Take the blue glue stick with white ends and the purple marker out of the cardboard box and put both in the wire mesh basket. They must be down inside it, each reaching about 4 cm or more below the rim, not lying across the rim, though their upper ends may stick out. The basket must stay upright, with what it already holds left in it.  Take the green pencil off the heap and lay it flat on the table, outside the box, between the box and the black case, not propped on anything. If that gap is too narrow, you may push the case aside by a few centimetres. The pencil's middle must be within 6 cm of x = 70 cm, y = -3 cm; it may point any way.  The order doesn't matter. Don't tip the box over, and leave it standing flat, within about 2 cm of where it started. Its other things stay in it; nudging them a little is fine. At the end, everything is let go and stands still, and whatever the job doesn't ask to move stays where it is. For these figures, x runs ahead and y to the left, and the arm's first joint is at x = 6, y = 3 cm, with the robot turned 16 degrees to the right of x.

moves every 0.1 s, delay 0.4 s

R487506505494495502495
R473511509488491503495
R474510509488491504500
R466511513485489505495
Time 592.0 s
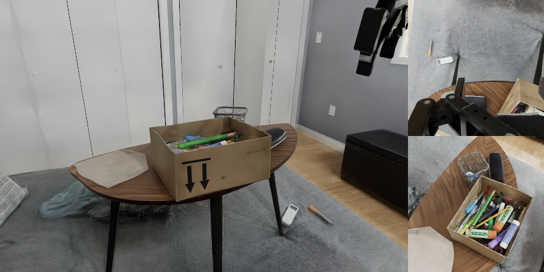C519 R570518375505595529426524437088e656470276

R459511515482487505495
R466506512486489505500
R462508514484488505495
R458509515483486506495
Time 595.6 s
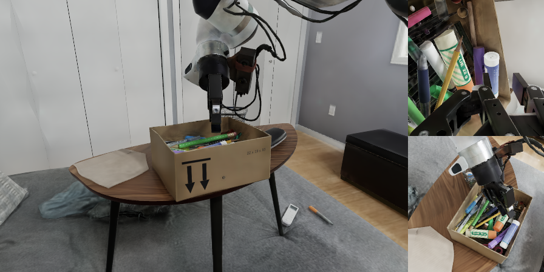C519 R502548398501565424502424435033e586486371

R493494506496499502500
R496493505497500501500
R497491503
R498490502
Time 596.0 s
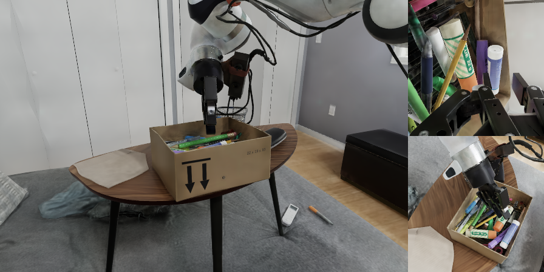C519 R500549399503562422507422438033e582495375

R498490501
R499492501
R500495501
hold
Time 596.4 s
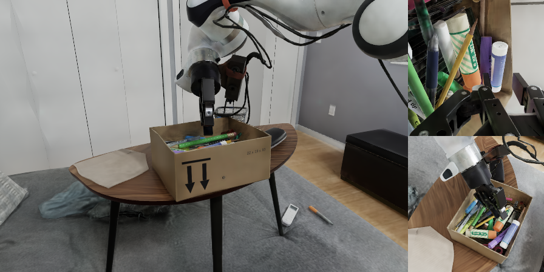C519 R498549400504561421508421439033e581500377

hold
R499501498
R500501498
hold
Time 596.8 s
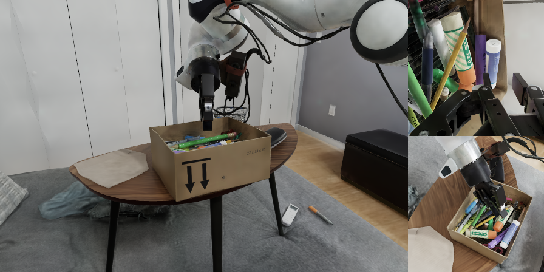C519 R498547401503560420508420440033e581502378

hold
hold
R506508492
R511515487
